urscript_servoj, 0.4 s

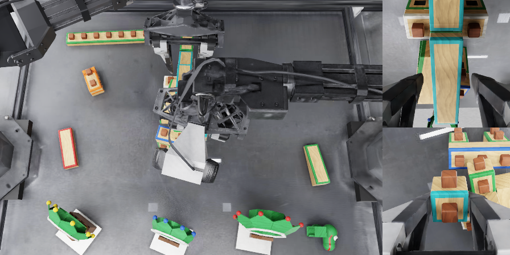R joints -2 18 -14 -1 88 -78, 23 -19 201, 0 -2 -100, 24 97 -2, 31. L joints 30 36 -32 -23 99 -59, 171 12 153, -45 1 -89, -3 -100 0, 47. Camera -156 -1 806, 29 0 -96, 0 -100 0
servoj([-0.0426, 0.3058, -0.2517, -0.0239, 1.5281, -1.3651]) # right
rq_move(116) # right
servoj([0.5236, 0.6295, -0.5600, -0.3977, 1.7350, -1.0292]) # left
rq_move(44) # left

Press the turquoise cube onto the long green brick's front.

servoj([-0.0689, 0.2398, -0.1314, -0.0263, 1.4679, -1.3866]) # right
rq_move(255) # right
servoj([0.5085, 0.6224, -0.4808, -0.3926, 1.6698, -1.0117]) # left
rq_move(48) # left
